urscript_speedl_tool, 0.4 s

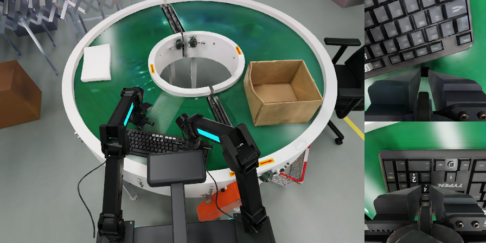R 25 934 472, 0 100 3, -98 0 20, 14. L -238 943 622, -1 100 0, -88 -1 47, 10. Camera 961, -2 82 57, 100 3 0

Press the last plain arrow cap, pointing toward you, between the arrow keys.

speedl(in_tool([0.000, -0.002, -0.001, 0.01, 0.02, 0.00]), a=5) # right
rq_move(173) # right
speedl(in_tool([-0.001, 0.001, -0.001, 0.01, 0.01, 0.00]), a=5) # left
rq_move(255) # left
